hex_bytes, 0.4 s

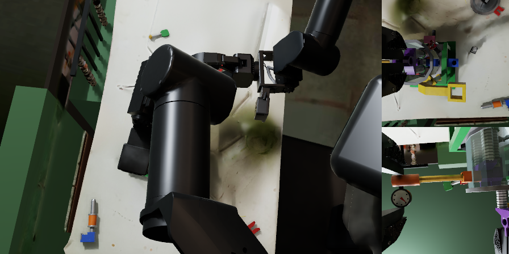R -10 917 431, -100 2 2, -2 -100 6, 52. L -58 825 253, 2 100 6, -97 0 25, 5. Camera 1105, 0 96 30, 100 0 0

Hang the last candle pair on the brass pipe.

80080080080080080089A8077FE87C800800800FFF
